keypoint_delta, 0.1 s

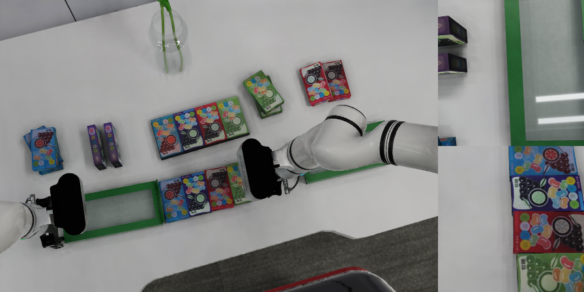R 78 1059 228, -29 96 1, -21 -7 97, 29. L -311 1056 143, 1 99 13, 19 12 -97, 60. Camera 1077, 0 96 27, 100 0 0

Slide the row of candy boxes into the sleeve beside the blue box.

R498500499499500505501500497 L500500500501501495499500504
